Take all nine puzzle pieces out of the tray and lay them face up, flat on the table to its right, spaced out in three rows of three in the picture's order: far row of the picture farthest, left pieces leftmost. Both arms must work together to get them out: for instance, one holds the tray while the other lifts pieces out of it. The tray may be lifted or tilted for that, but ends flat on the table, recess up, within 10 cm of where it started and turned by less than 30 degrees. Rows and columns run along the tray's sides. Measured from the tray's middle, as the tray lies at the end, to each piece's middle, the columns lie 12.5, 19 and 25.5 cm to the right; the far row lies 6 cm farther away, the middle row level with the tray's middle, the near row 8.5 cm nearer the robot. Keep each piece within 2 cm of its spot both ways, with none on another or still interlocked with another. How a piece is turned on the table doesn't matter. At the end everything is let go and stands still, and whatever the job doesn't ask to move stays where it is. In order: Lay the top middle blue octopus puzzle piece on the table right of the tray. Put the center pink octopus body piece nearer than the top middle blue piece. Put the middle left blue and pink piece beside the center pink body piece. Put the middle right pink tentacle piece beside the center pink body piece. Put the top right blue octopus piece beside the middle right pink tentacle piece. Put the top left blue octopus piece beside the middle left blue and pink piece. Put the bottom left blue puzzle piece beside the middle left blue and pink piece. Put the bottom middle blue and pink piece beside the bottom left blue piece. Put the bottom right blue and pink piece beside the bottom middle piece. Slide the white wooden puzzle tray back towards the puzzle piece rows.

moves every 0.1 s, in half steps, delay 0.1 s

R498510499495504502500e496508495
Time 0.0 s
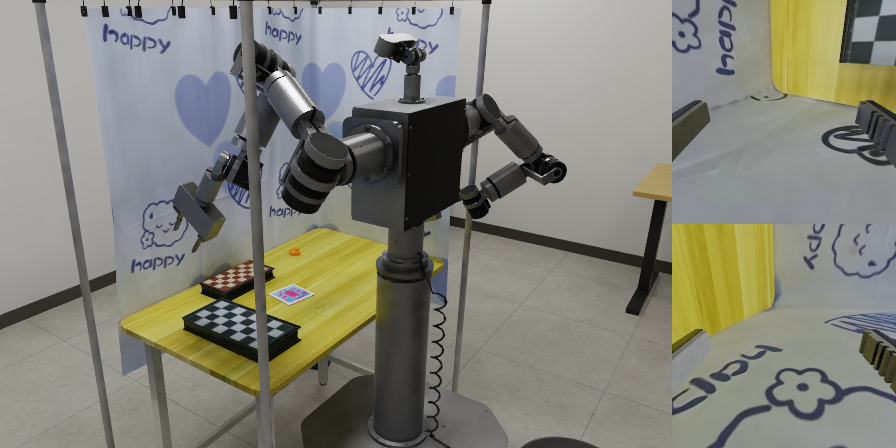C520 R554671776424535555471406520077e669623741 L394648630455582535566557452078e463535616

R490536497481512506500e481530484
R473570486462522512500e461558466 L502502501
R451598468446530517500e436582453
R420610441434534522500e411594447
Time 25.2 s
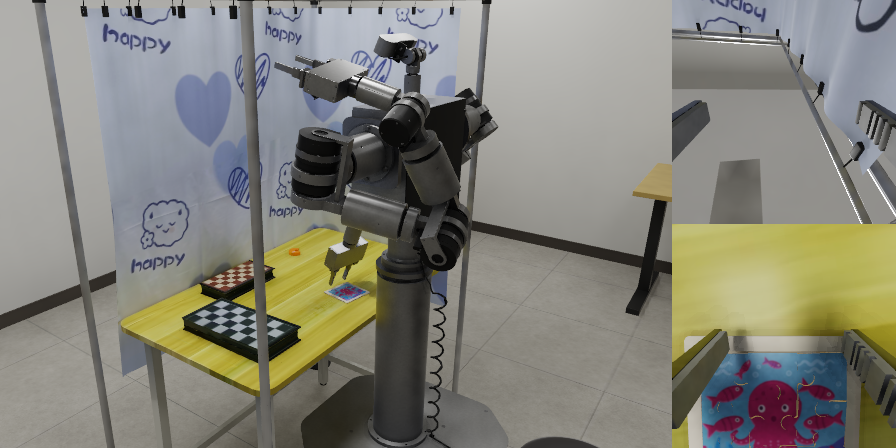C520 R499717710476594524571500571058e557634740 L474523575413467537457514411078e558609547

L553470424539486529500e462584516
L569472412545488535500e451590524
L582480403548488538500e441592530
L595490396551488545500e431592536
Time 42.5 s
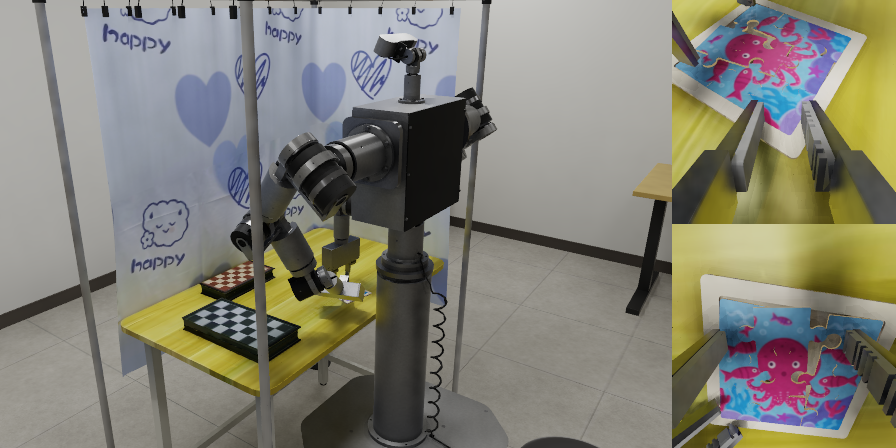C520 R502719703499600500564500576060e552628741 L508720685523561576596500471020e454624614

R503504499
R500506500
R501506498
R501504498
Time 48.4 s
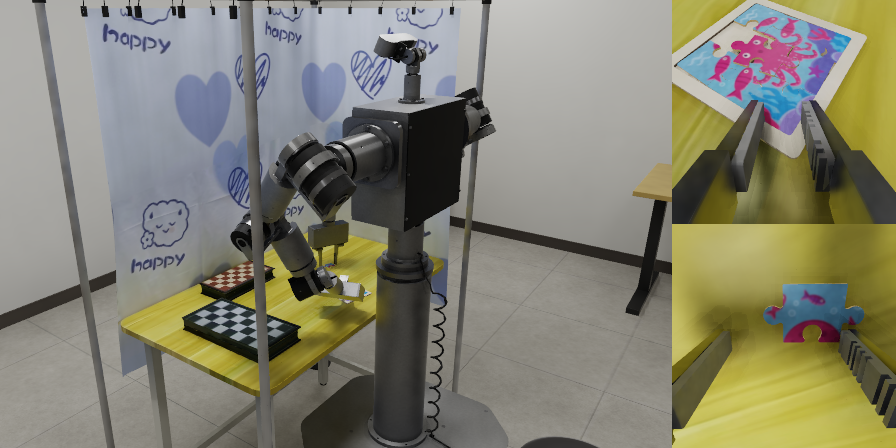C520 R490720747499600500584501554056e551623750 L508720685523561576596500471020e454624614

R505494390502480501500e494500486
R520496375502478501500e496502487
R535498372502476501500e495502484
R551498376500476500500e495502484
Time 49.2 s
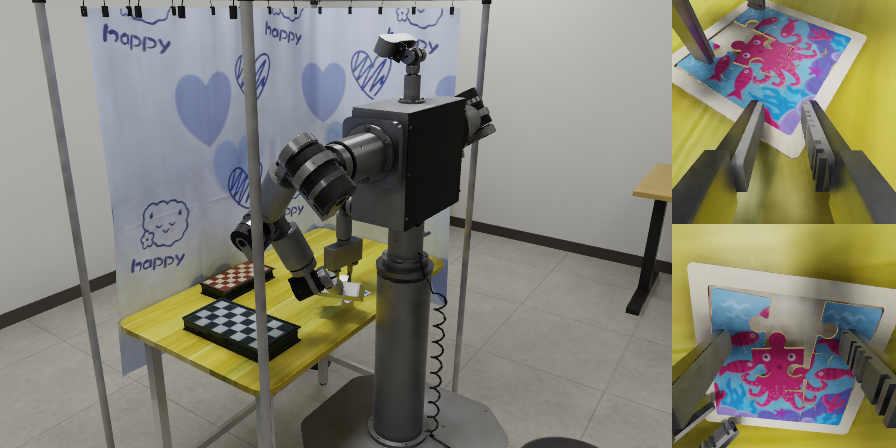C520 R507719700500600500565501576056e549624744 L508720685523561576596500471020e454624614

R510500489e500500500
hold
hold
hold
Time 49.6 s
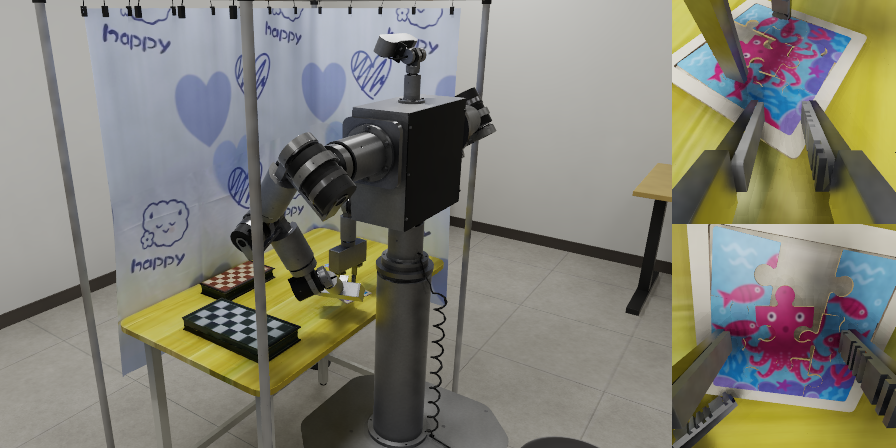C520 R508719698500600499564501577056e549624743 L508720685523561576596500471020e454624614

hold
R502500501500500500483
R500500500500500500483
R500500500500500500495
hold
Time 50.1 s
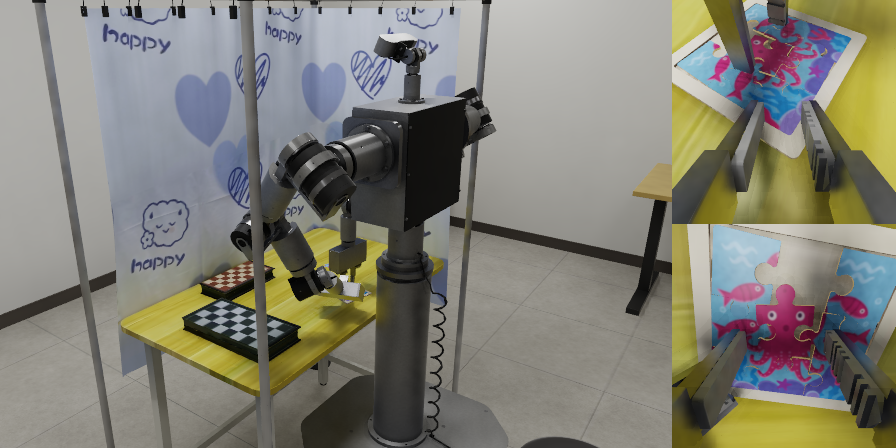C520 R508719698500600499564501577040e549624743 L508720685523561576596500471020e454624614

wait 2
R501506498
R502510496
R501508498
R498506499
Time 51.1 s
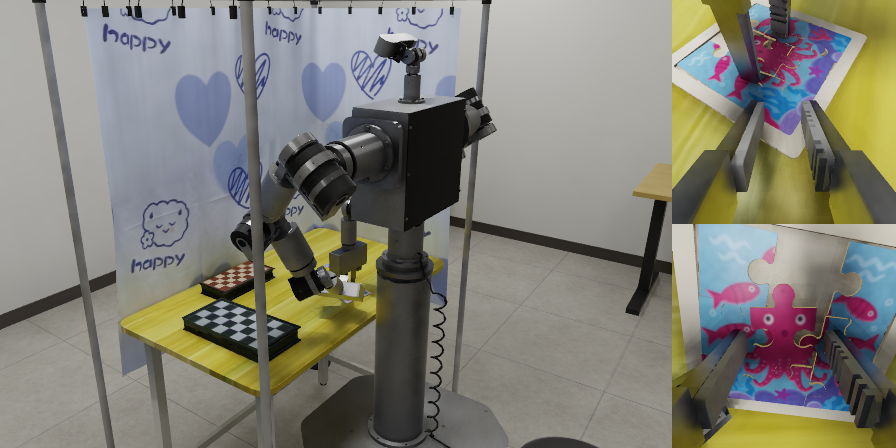C520 R509722697500600499564500577039e550626741 L508720685523561576596500471020e454624614

hold
hold
R500500500499500502487
R500500500499500502487
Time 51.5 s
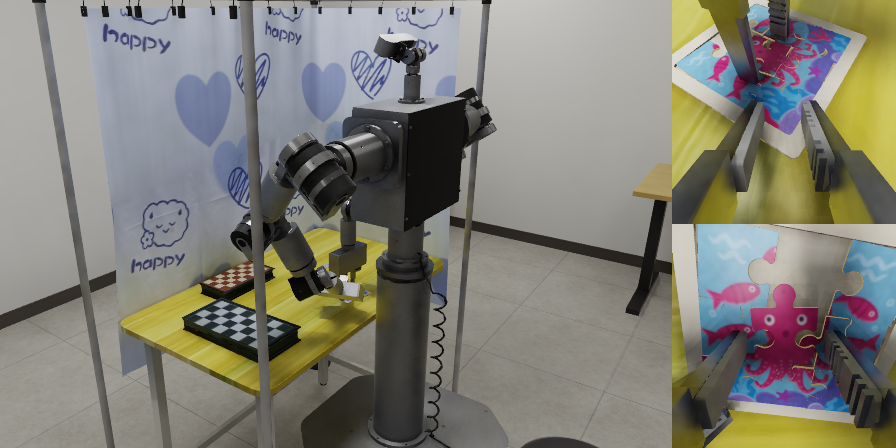C520 R508722697500600499564500577035e551627741 L508720685523561576596500471020e454624614

hold
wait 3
R499496502
R500492504
R500486504
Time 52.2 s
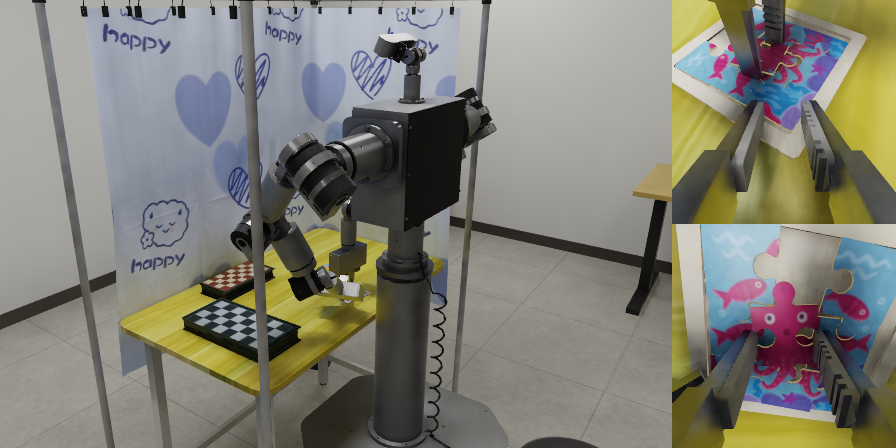C520 R508721697500600499563501577028e551626742 L508720685523561576596500471020e454624614

R499482502
R499488502
hold
hold
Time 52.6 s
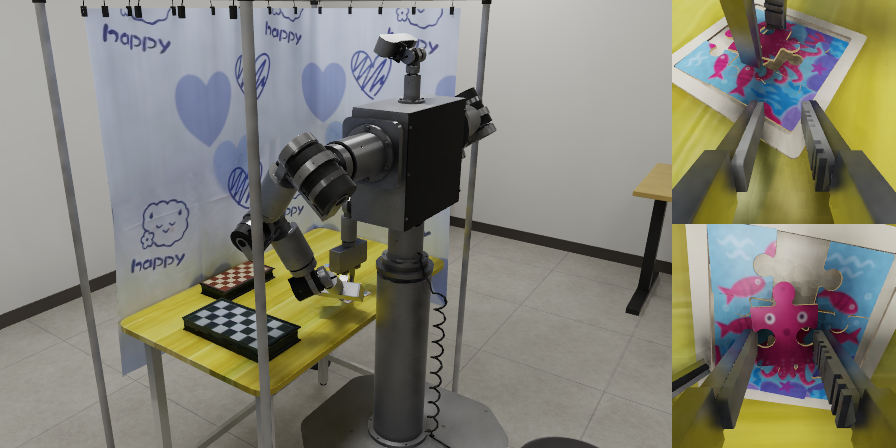C520 R508719697500600499563501577028e551626743 L508720685523561576596500471020e454624614

hold
R494498503500506500500e501502498
R477490510498522504500e506506501
R458482523496542507500e514512507
R447480542495558509500e520518510
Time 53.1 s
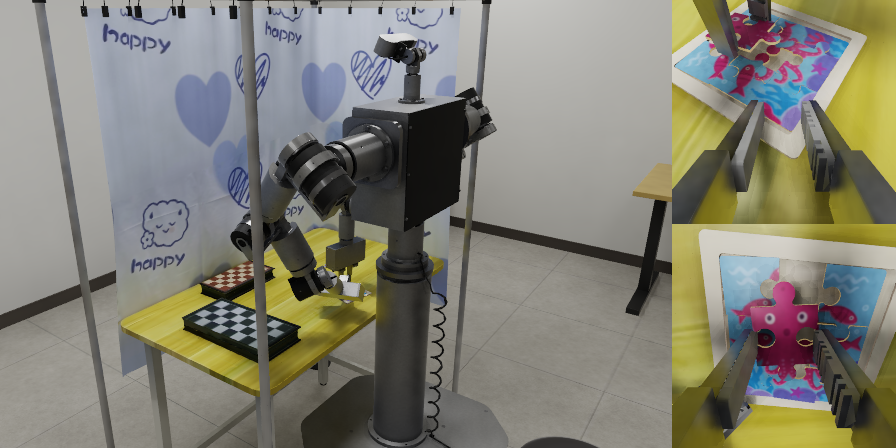C520 R503716700497600498576504565028e552627744 L508720685523561576596500471020e454624614

R448482565494572508500e527524514
R457488588495584506500e533528515
R472496605495590502500e536530514
R497508614495590497500e539532511
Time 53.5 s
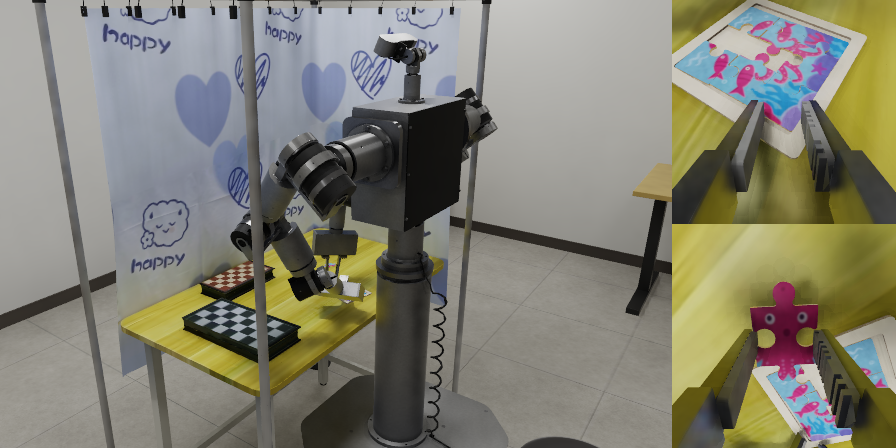C520 R493714718491600497599509507028e558633746 L508720685523561576596500471020e454624614

R519520616497588494500e540530510
R538528605498580490500e537528508
R547530588498568490500e533524506
R544524563500550491500e527518505
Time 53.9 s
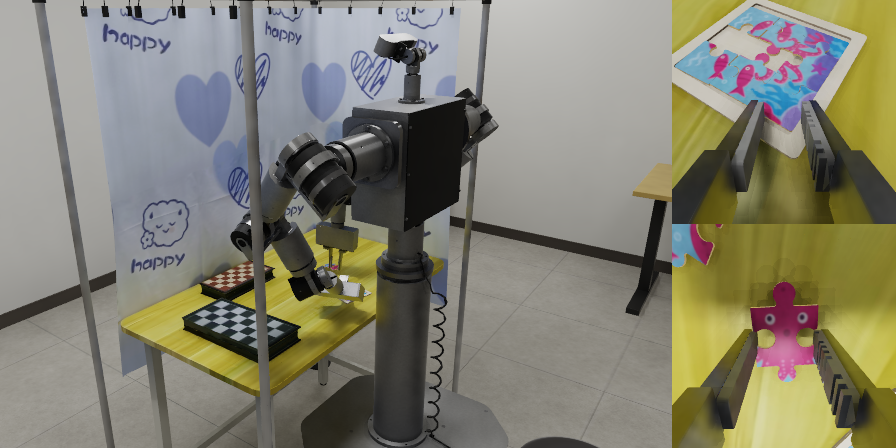C520 R500719741496600499585503447028e565638748 L508720685523561576596500471020e454624614

R528514537501528494500e515510501
R510506514499510497500e506504501
hold
hold
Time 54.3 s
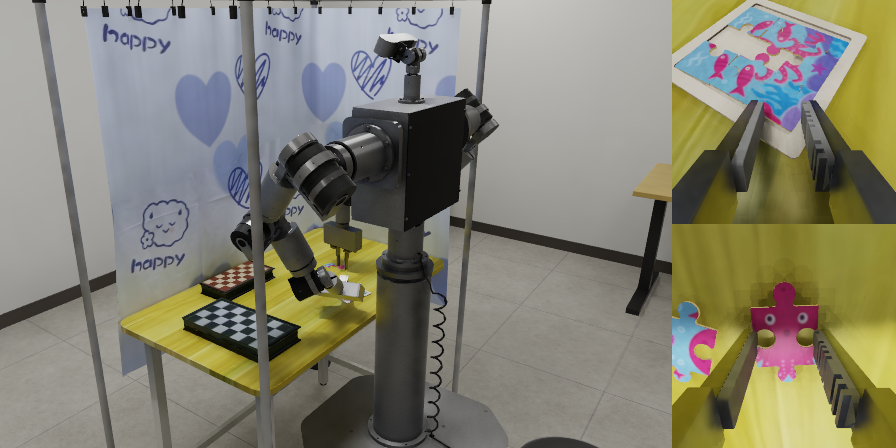C520 R504721747499600500577500436028e568640749 L508720685523561576596500471020e454624614

hold
hold
R500500500500500500507
R500500500500500500507
hold
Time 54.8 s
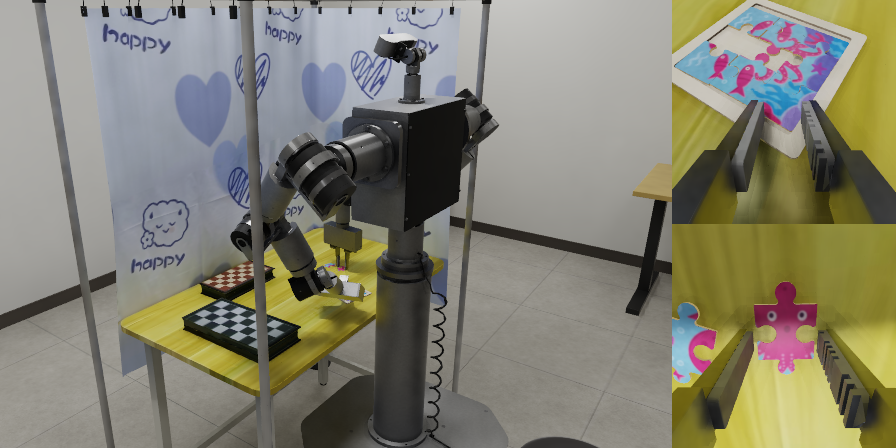C520 R504721747499600500577500436034e568640749 L508720685523561576596500471020e454624614

hold
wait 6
R495498493501496503500e500500500
R482490479500484504500e493494501
R467482460499468506500e482486500
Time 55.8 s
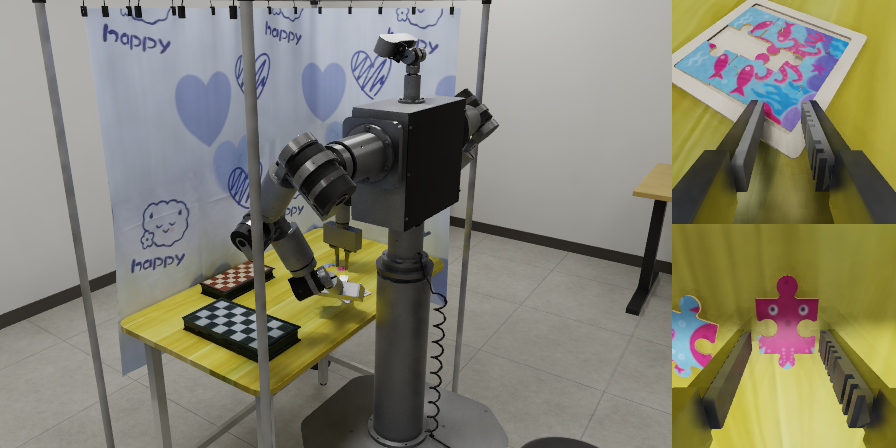C520 R503721746499600500579501438035e567639749 L508720685523561576596500471020e454624614

R457478439500454509500e474480498
R457476421502442510500e470476498
R465476412503434508500e466472496
R479482406502430505500e464470495
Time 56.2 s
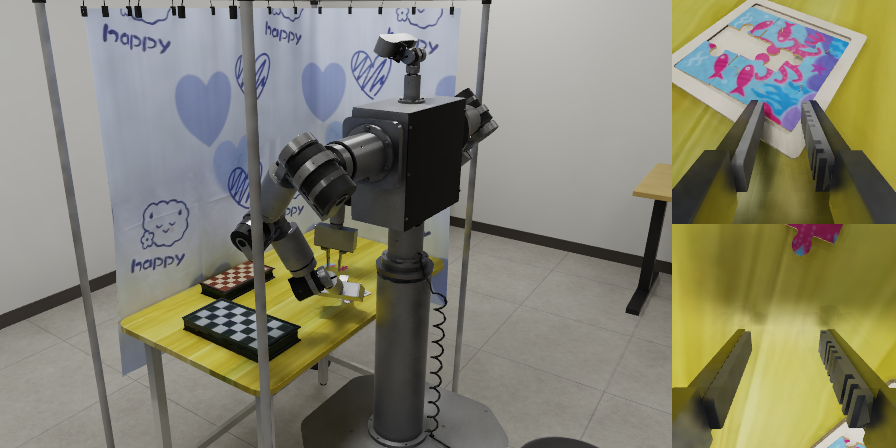C520 R494716728492600498598507480035e561634748 L508720685523561576596500471020e454624614

R494492407503428504500e465468493
R513502414504428500500e466468491
R529510427506432497500e469470491
R538516443505440494500e472472490
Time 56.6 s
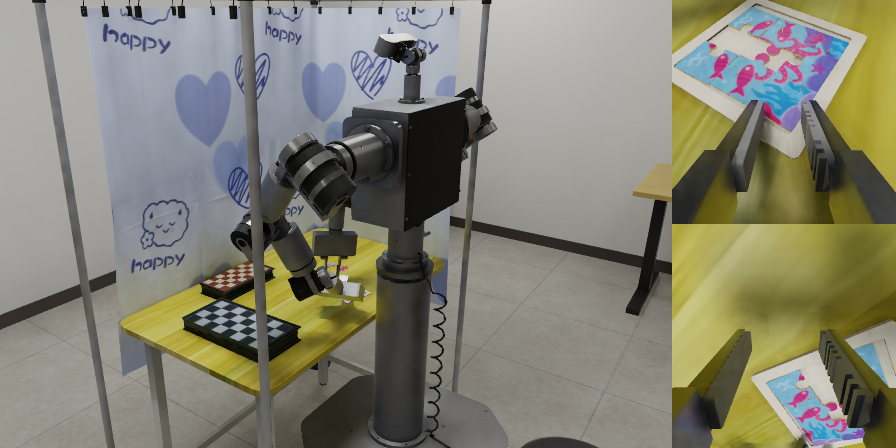C520 R495715711493600497596508528035e555629747 L508720685523561576596500471020e454624614

R544520460505448491500e476476490
R541520474505458491500e480480490
R532516485505470494500e486486493
R519508494502482496500e492492498
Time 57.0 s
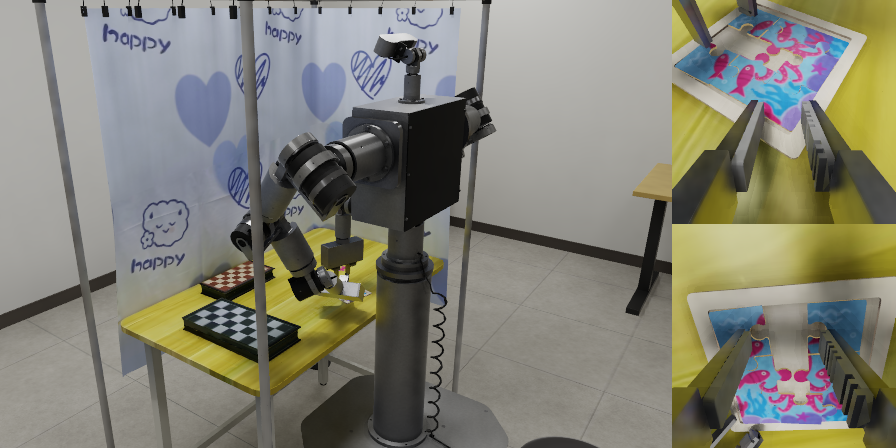C520 R505719703500600499577501563035e550624744 L508720685523561576596500471020e454624614

R507502499501494498500e497496501
hold
hold
hold
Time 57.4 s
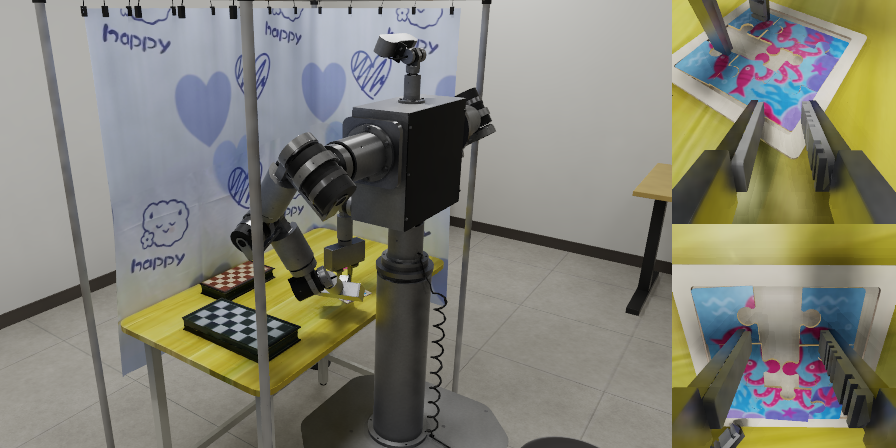C520 R505720702500600499575500566035e549623744 L508720685523561576596500471020e454624614

hold
R500500500500500500465
R500500500500500500465
R500500500500500500486
hold
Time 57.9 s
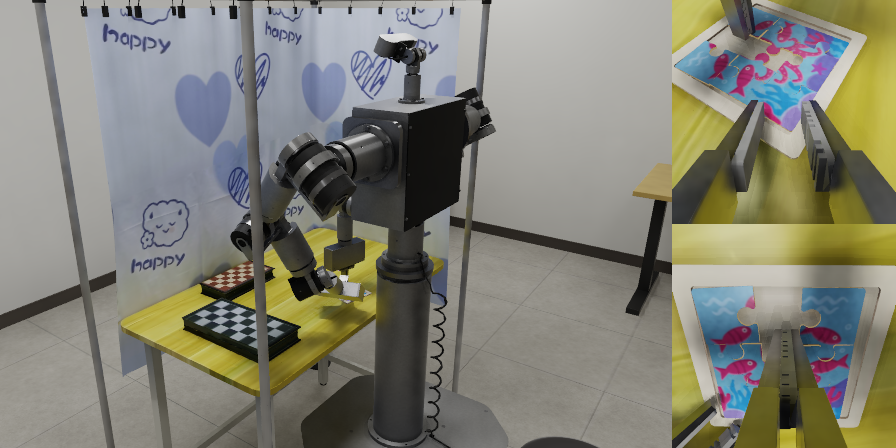C520 R505720702500600499575500566000e549623744 L508720685523561576596500471020e454624614

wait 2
R498506499
R499510497499498502500
R500508496
R499508497
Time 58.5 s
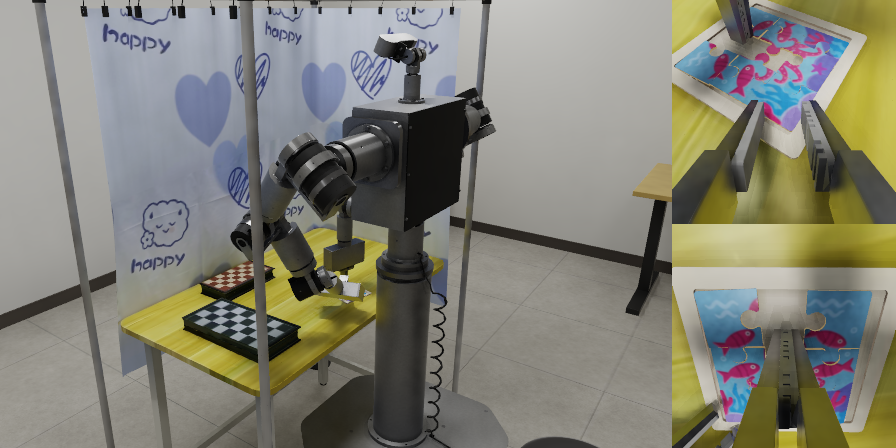C520 R505721702500600499575501566000e549624743 L508720685523561576596500471020e454624614

R498508499
R500506500e508514493
R501504498e510516494
R501504498
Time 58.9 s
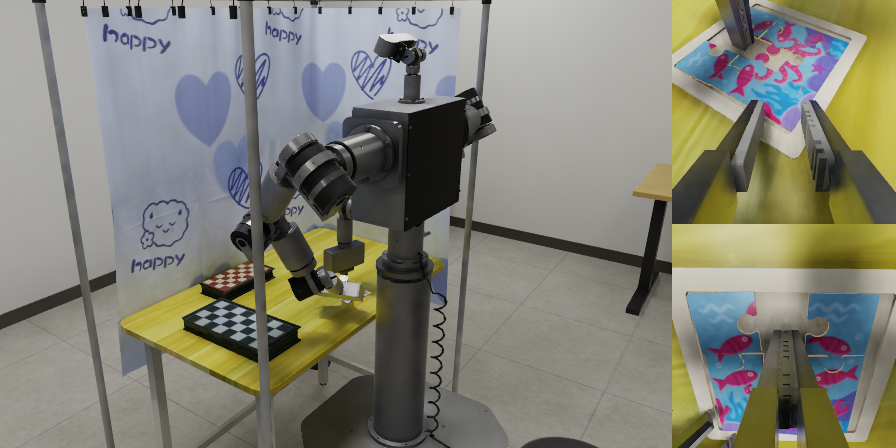C520 R505722702500600499575501566000e550625743 L508720685523561576596500471020e454624614

hold
R501500503500500500519
R500498504500500500519
R501498503500500500508
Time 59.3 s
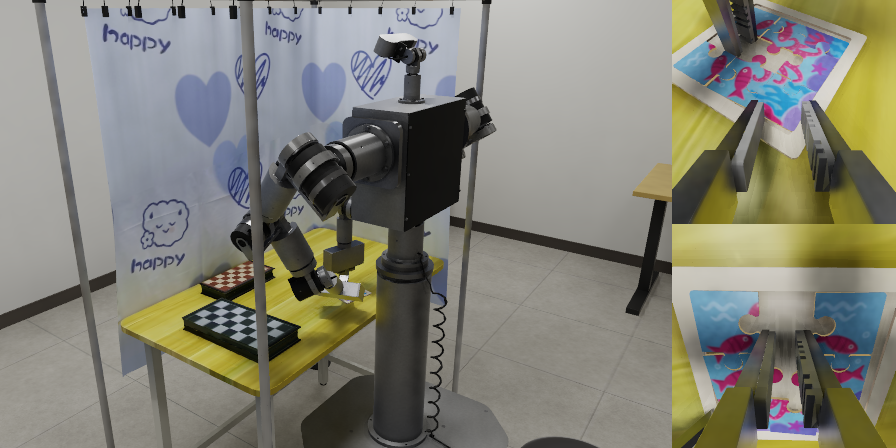C520 R505722702499600499575501567013e550626742 L508720685523561576596500471020e454624614

R501498503
hold
hold
R500500500498500499495
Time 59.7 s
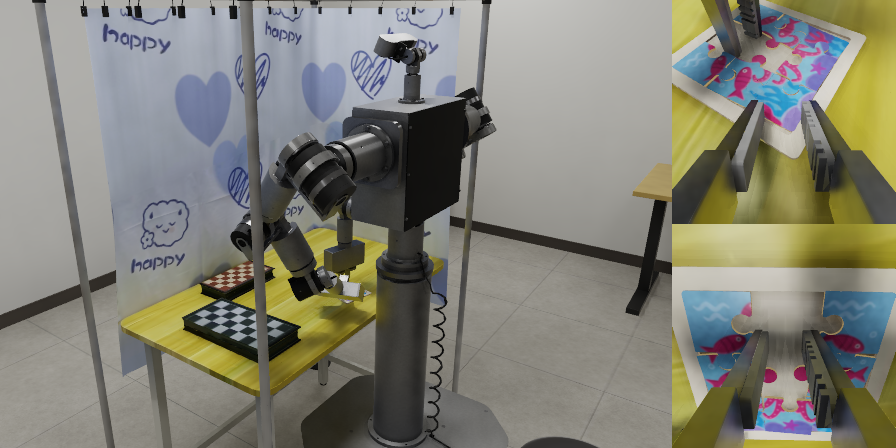C520 R505722702499600499574501567017e551626743 L508720685523561576596500471020e454624614

R500500500498500499495
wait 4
R500498500
R500494500
R500488500
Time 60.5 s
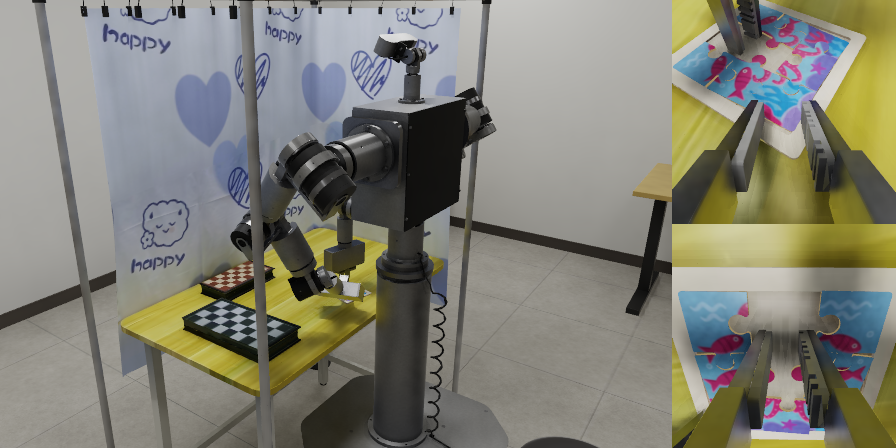C520 R505722702500600499574501567014e550625743 L508720685523561576596500471020e454624614

R500482500
R500490500
R500498500e505508498
Re505508498
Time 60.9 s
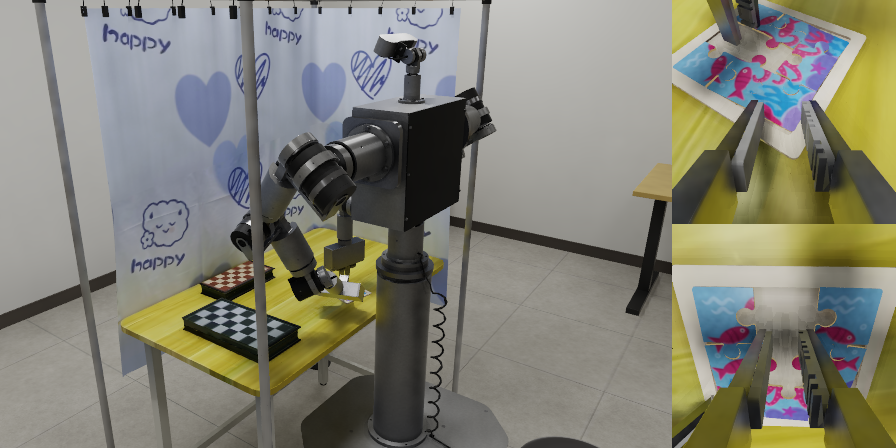C520 R505719702500600499575501567014e550625744 L508720685523561576596500471020e454624614

hold
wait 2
Re500500500
R500500500500506500500e500500500
R502500501500514500500e500500500
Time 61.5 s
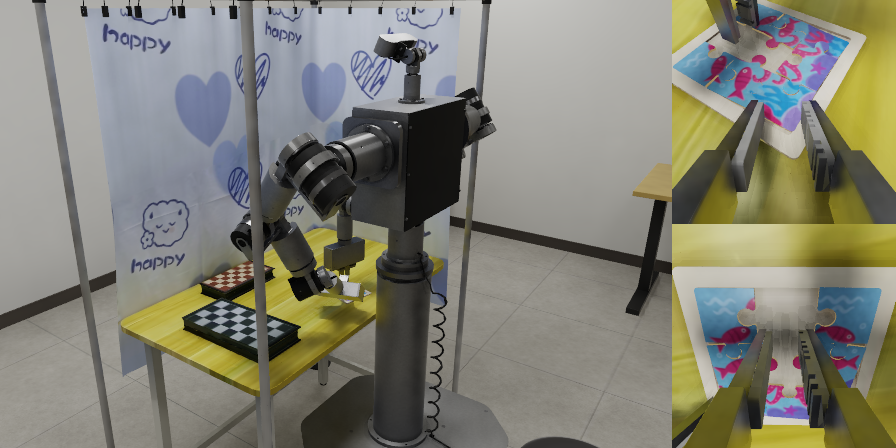C520 R505719702500600499575501566014e551625744 L508720685523561576596500471020e454624614

R501500498500518500500e500500500
R502500496500524500500e499500497
R503500495500528500500e499500497
R502500496500532500500e497498496
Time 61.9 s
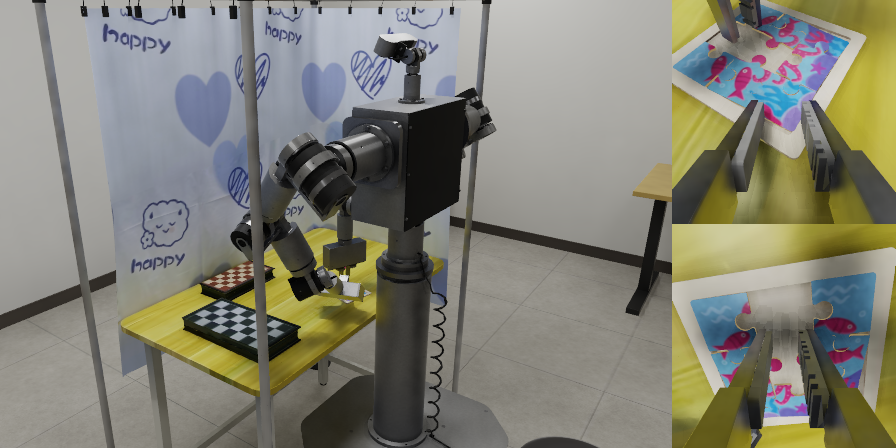C520 R505719702500600499587501550014e551625744 L508720685523561576596500471020e454624614

R502500496500536500500e497498496
R503500495500538500500e497500496
R503500495500540500500e497498496
R503500495500542500500e497498496
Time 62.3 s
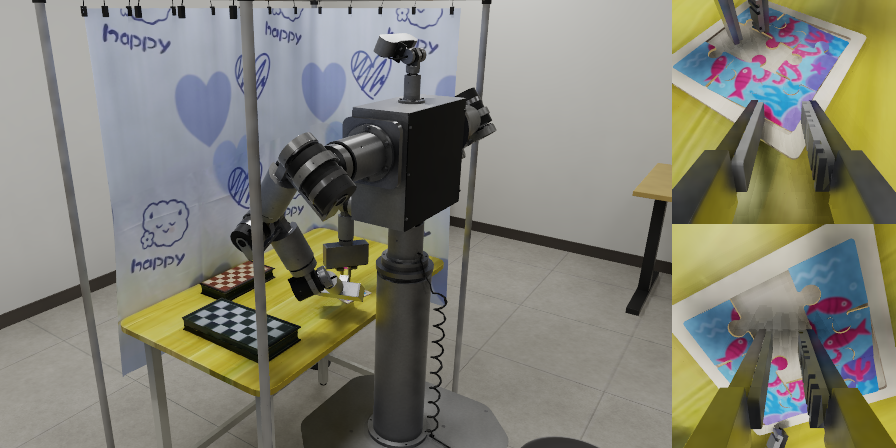C520 R506720701500600499598500521014e551625744 L508720685523561576596500471020e454624614

R503500495500544500500e497500496
R505500496500544500500e497500496
R505500496500544500500e497498496
R503500495500544500500e497498496
